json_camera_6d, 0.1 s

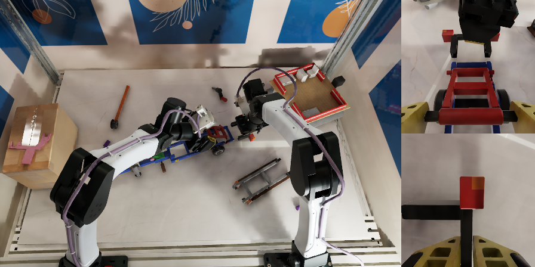R 165 -20 996, -10 26 96, 93 -32 18, 8. L 28 -6 916, 76 0 65, 37 82 -43, 67. Camera 905, 0 -48 -88
{"right": {"position": [0.165, -0.020, 0.996], "rotation": [-0.349, -0.914, 0.208, 0.932, -0.315, 0.179], "gripper": 0.008}, "left": {"position": [0.028, -0.006, 0.916], "rotation": [0.535, -0.572, -0.621, 0.372, 0.820, -0.435], "gripper": 0.067}}

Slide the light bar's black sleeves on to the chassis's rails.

{"right": {"position": [0.167, -0.020, 0.995], "rotation": [-0.350, -0.913, 0.209, 0.932, -0.317, 0.177], "gripper": 0.000}, "left": {"position": [0.028, 0.000, 0.925], "rotation": [0.539, -0.571, -0.620, 0.370, 0.821, -0.435], "gripper": 0.027}}
